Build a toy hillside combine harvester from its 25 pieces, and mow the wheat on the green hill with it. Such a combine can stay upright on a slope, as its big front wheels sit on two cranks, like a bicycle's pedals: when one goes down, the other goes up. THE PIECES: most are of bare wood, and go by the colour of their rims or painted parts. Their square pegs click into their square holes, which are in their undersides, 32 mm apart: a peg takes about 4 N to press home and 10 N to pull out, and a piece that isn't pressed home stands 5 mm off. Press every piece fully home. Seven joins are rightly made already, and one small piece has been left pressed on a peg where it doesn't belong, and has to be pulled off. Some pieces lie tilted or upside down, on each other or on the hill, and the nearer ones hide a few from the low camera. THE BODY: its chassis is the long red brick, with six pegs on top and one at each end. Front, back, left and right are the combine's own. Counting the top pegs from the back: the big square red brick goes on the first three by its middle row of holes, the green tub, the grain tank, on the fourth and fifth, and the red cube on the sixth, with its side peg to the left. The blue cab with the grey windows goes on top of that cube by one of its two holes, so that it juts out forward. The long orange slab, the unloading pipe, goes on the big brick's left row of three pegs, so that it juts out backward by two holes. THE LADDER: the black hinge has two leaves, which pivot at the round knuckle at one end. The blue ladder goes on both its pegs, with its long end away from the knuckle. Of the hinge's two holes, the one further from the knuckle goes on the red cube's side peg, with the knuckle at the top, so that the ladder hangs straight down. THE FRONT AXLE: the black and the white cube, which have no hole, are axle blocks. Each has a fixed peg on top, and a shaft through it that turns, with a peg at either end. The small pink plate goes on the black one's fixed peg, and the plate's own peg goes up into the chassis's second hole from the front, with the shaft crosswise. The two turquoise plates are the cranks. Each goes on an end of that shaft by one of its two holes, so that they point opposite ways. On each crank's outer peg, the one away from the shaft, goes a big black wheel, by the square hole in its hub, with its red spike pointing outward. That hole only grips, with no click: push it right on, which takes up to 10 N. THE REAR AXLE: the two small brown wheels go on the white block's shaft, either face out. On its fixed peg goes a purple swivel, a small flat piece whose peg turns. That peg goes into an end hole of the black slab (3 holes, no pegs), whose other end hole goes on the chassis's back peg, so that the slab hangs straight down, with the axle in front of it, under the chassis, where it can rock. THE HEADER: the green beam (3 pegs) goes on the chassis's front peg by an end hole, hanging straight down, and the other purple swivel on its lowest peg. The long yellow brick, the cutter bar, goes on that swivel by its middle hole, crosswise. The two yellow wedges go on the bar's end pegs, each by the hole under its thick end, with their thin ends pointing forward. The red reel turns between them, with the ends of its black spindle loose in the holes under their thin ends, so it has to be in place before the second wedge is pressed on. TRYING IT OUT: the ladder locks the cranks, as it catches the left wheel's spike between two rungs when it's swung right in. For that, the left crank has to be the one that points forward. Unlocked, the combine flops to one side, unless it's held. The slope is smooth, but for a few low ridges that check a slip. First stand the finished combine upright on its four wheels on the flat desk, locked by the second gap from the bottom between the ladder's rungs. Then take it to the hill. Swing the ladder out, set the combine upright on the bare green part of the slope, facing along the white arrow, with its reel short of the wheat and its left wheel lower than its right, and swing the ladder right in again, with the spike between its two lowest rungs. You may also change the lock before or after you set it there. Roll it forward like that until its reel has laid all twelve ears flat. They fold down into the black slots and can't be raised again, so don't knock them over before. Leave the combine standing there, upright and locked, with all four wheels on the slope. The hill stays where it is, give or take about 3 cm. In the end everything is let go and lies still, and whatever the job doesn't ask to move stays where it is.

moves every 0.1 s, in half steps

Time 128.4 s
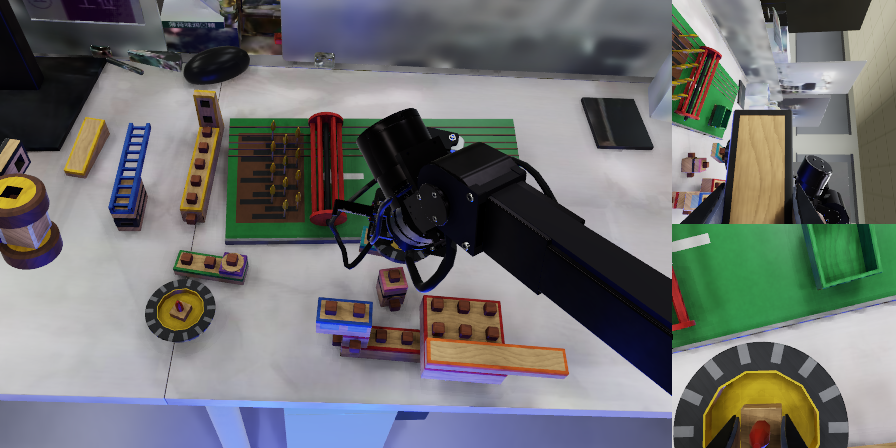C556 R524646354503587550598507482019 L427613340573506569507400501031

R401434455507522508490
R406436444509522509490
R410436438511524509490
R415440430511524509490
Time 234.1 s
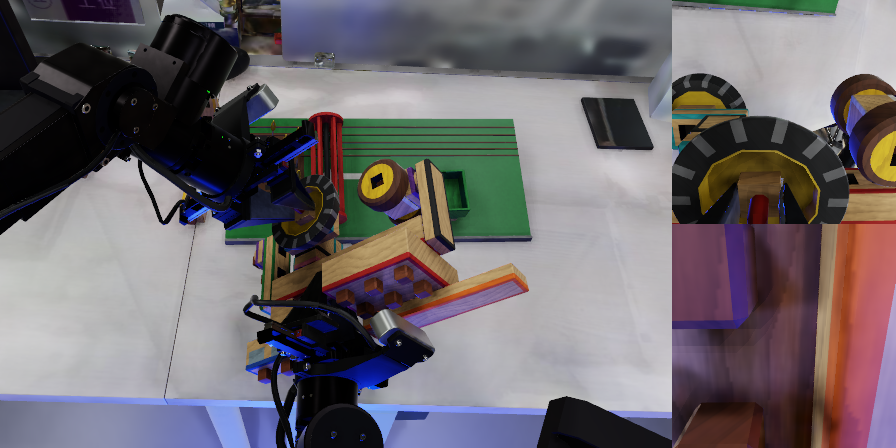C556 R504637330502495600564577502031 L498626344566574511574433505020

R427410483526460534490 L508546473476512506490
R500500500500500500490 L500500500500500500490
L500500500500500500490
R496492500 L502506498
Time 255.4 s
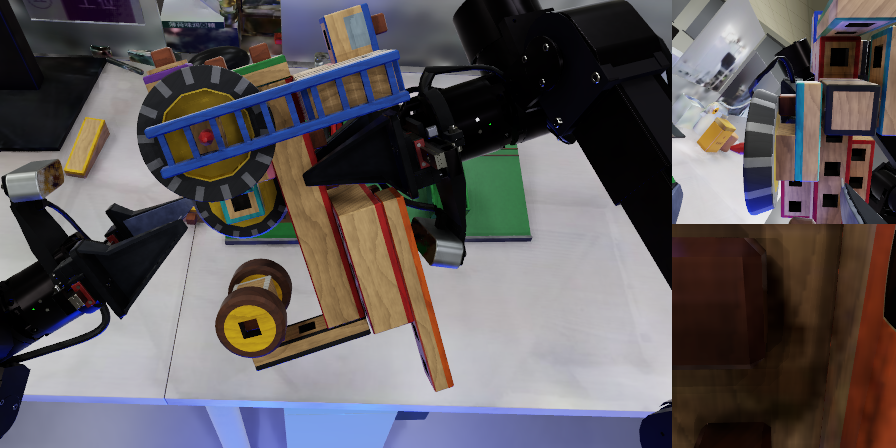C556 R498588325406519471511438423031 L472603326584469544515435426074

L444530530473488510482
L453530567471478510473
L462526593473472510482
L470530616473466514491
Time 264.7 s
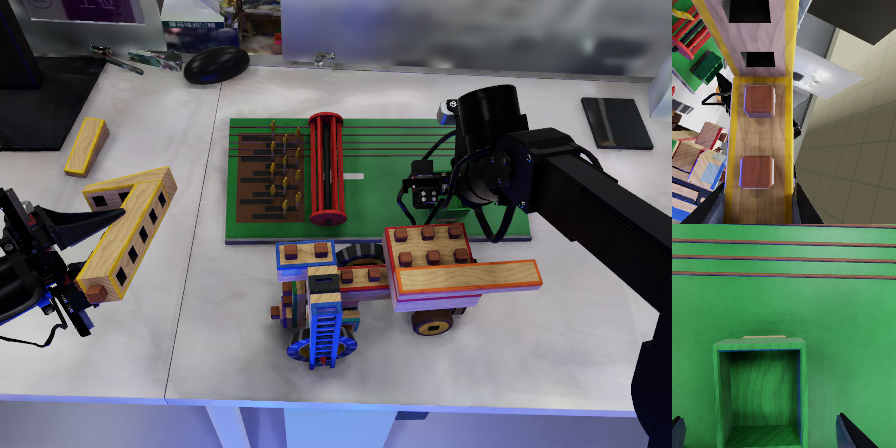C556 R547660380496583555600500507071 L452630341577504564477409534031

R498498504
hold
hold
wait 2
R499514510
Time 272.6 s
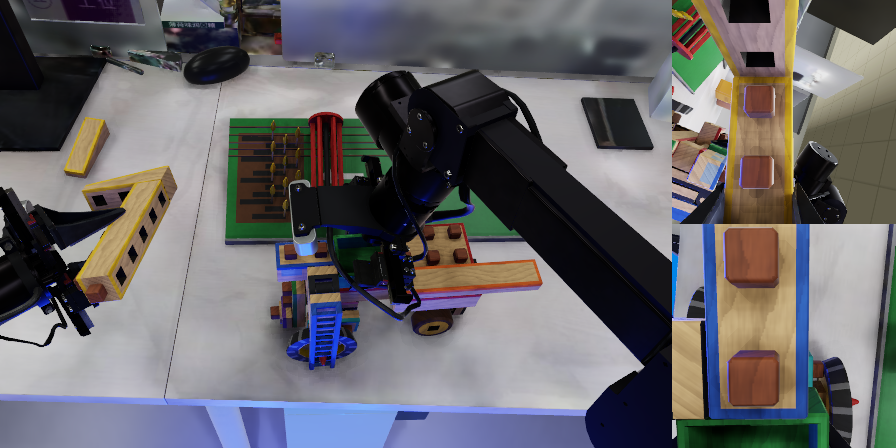C556 R510644338466594497488499599051 L452629341577504564477409534031

R498500504
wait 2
R500502502
R500506502
R500508502
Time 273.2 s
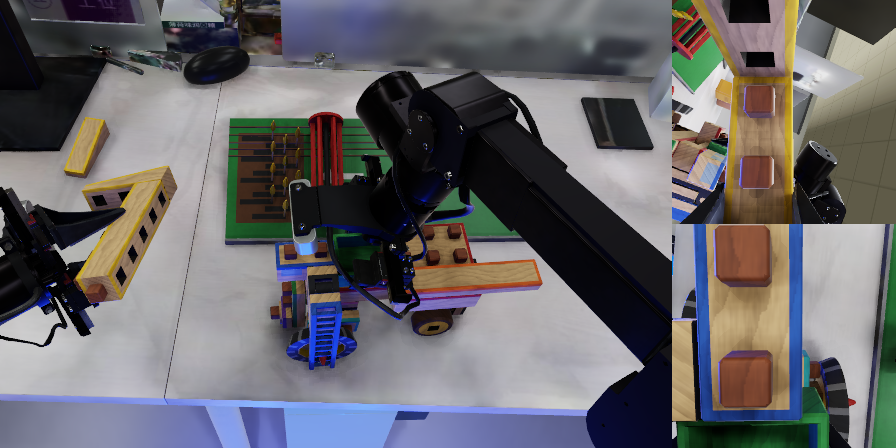C556 R510645339466594498488498599051 L452629341577504564477409534031

R500506500
hold
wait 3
R500502500
R500504500
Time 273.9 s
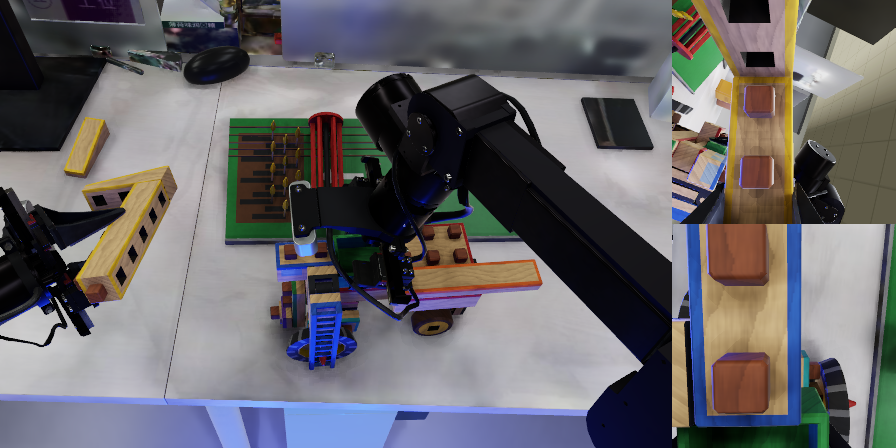C556 R510646339466594498488498599051 L452629341577504564477409534031

R500506500
R500506500
hold
R500504500
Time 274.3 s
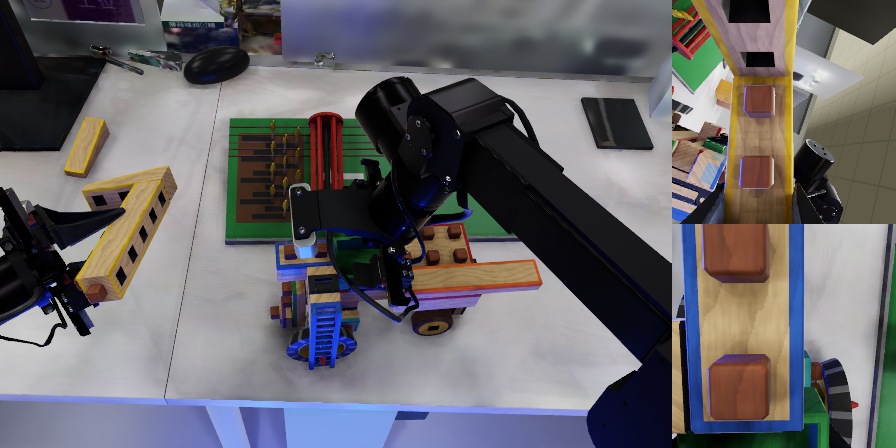C556 R510646339466594498489498599051 L452629341577504564477409534031

hold
hold
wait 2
R500502500
R500506500500502498490
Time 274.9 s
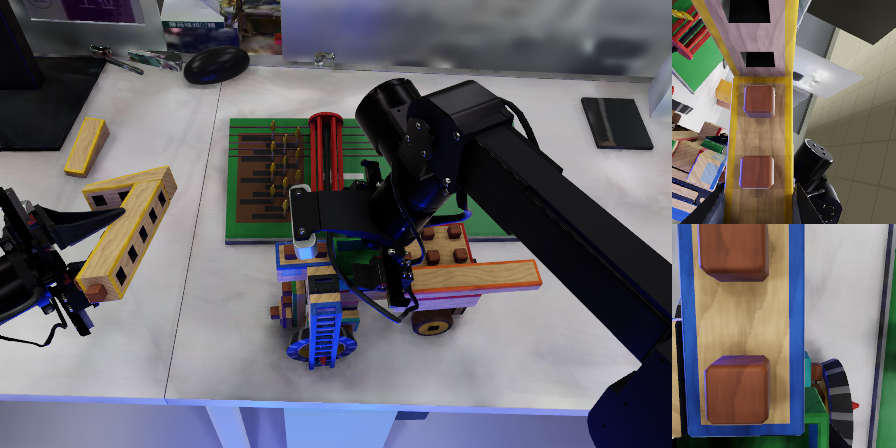C556 R510647339466594498489498599051 L452629341577504564477409534031

R502510498
R502514498498500496490
R504518496
R506522496496500494490
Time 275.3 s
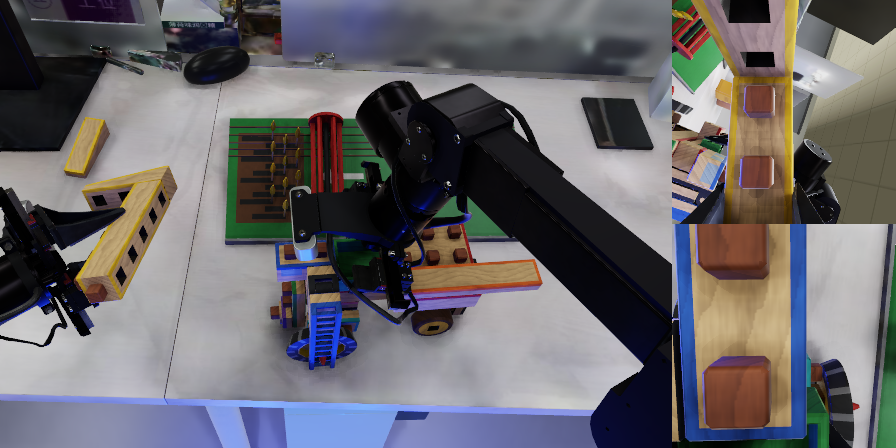C556 R510647339466594499489497599051 L452629341577504564477409534031

R506526494493500492490
R508530493493500492490
R509534491491500491490
R511538489489500489490
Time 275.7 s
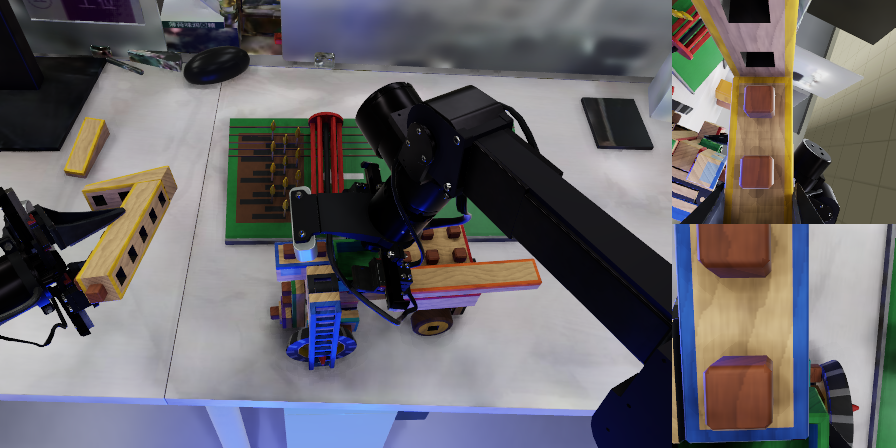C556 R510648339465594499489497599051 L452629341577504564477409534031

R511536489489500489490
R513540487487500487490
R515542485487500487490
R515538485489500489490
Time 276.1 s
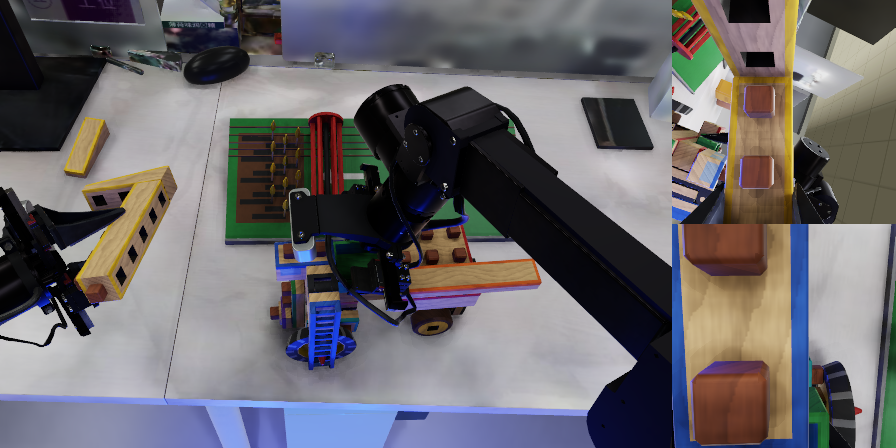C556 R510649339466594498489498599052 L452629341577504564477409534031

R517544485487500487490
R519548483485500485490
R519548483487500485490
R521552481485500483490
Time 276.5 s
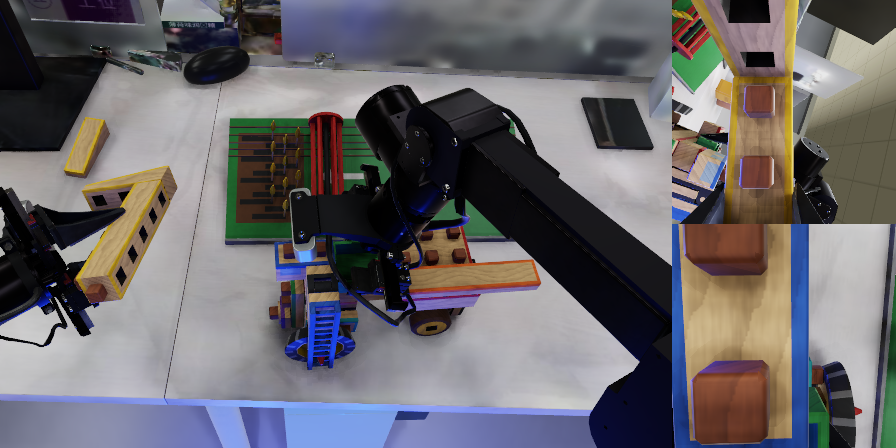C556 R510649339465594498489498599052 L452629341577504564477409534031

R500500500500500500490
R500500500
R502508498
R504508498
R504506498
R504504498
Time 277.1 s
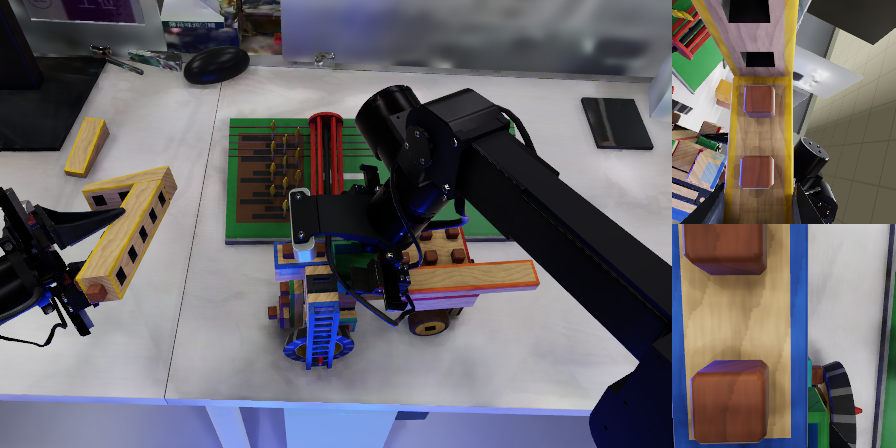C556 R509649339464593498489498599052 L452629341577504564477409534031

R504504498
R504506498
R504506498
R504504498
R504506498
R504506498
R504504498
R502504498
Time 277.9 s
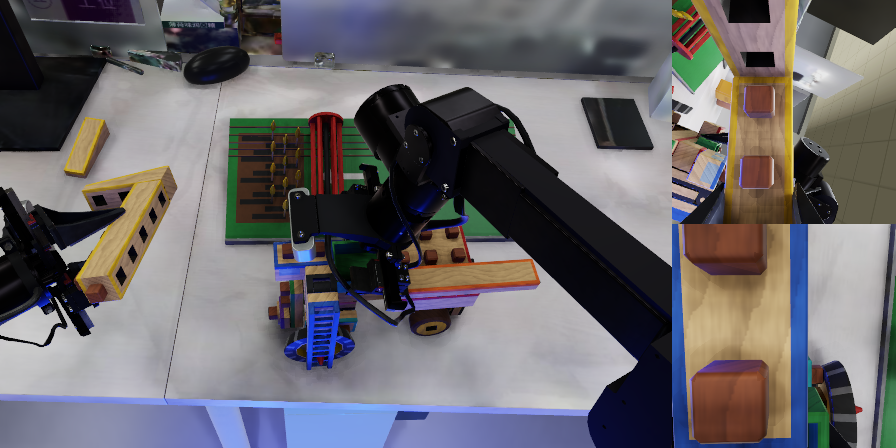C556 R509649339465594498489498599052 L452629341577504564477409534031

R502504498
R502504500
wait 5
R502502500500500500519 L512494503502504500490
R502502500500500500519 L524490506506506500490
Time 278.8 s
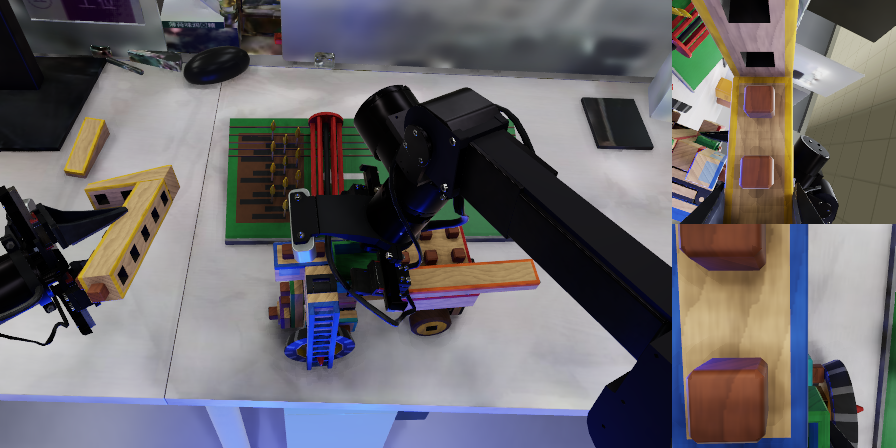C556 R510650338467594497489500599060 L454629341578504562477408533031

R500502500500500500515 L539482511510510497490
R492490505502500506500 L545478513512510497490
R492488505504500506500 L557472512516512495490
R492488505502500506500 L565470512518514495490
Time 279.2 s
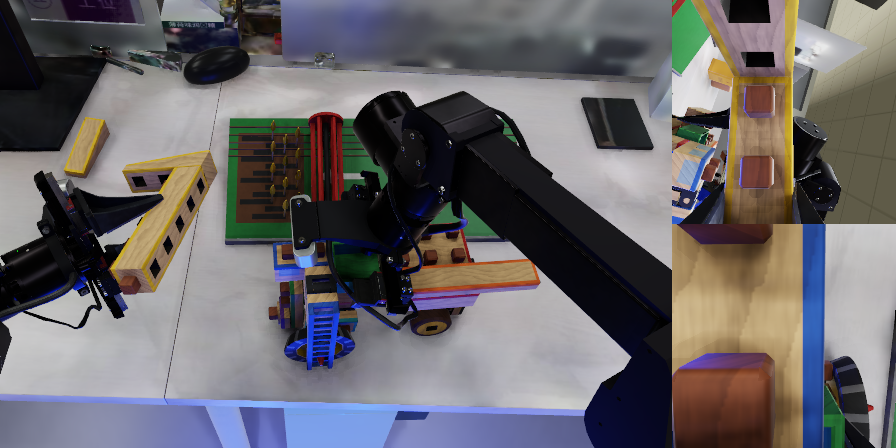C556 R510651338467594496489500599069 L464625343584497555479406528031

R500472504 L577464507520516493490
R508458503 L584460504521516491490
R514446501504496506500 L584462496521516491490
R516438499507490510500 L578464493519514491490
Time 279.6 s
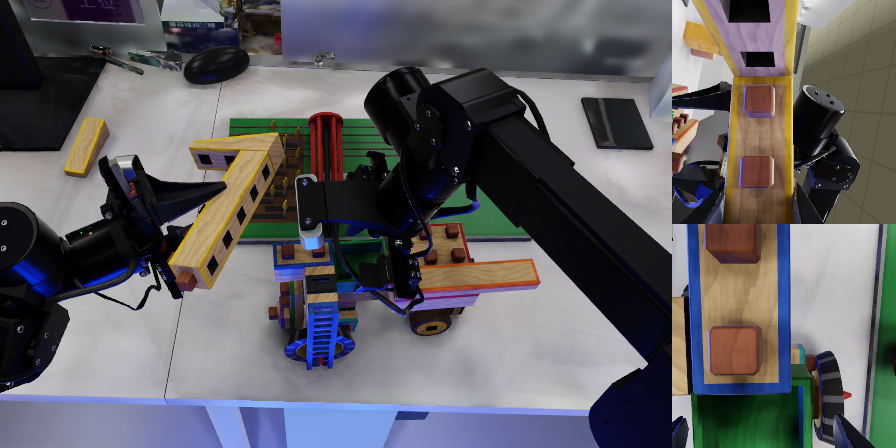C556 R511642340464593499488497599069 L481618342590487542477404519031

R510426497520480523490 L567470489517512491490
R502420498532472534490 L557474490514510493490
R494420496545464541486 L545480491512506493490
R488426497551460543491 L537482491510504493490
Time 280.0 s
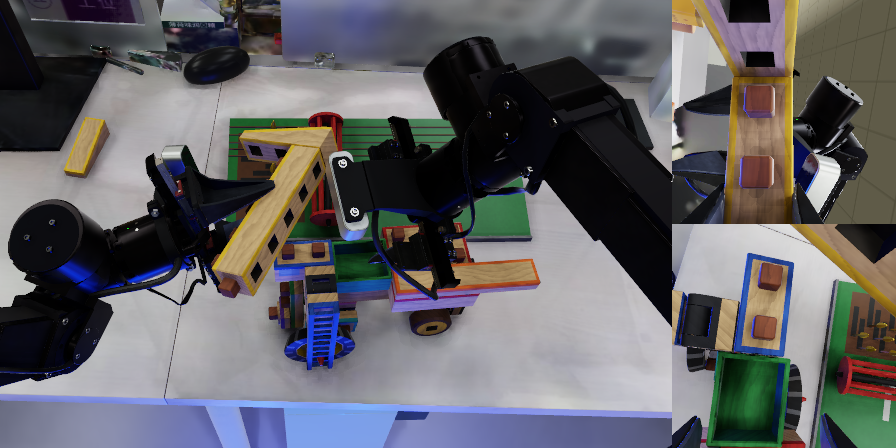C556 R513628339444582509475472593054 L492614340592480533474404513031

R489432491555458540500 L520490497506500496490
R491436487559460540500 L506494504
R496440478563460536500 L498498506
R498440472564462534500 L498498504
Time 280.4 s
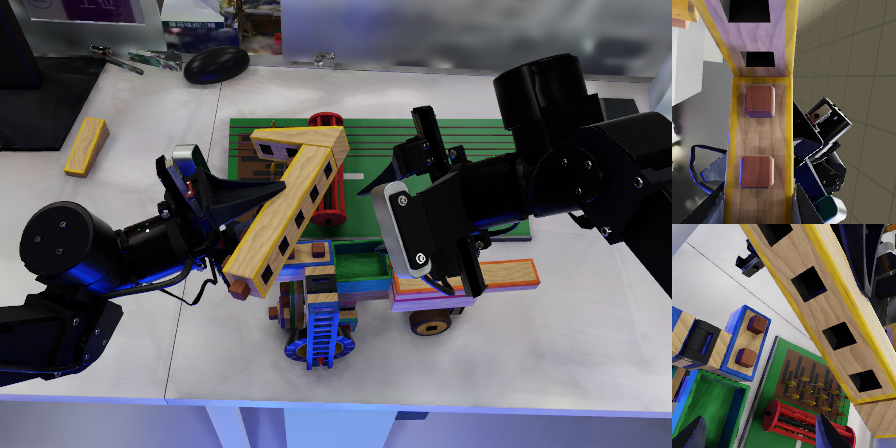C556 R513617334423560519466435568052 L494614339592478532473404512031

R502444464568464529500 L498498504
R505448458570464527500 L498498504
R509452451572466525500
R510458445572466523500
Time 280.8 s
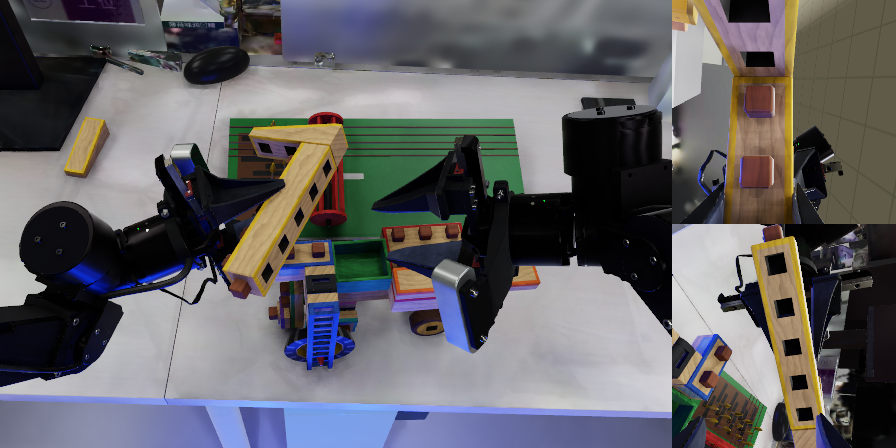C556 R515608325409537521469409527052 L494613339592478533473404511031

R492476470547478515500
R474494498521490507500
R459510513
R451518517
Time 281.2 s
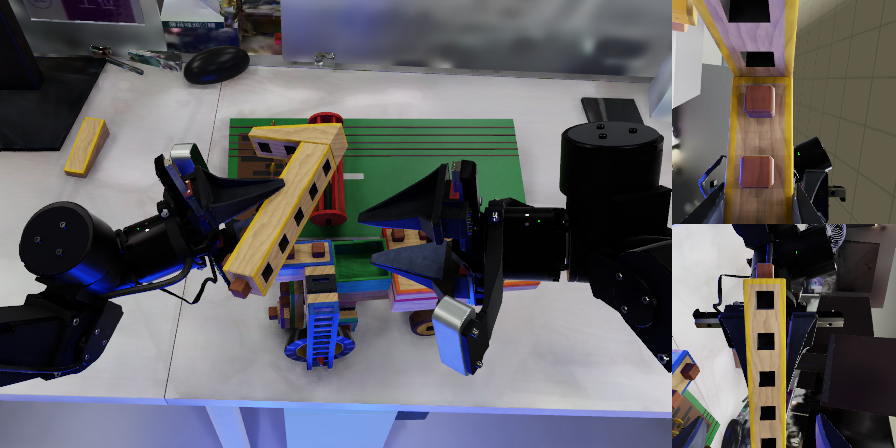C556 R510607323406529519472404511052 L494613340592478533473404511031

R449518518
R449518520
R457516517
R463512515
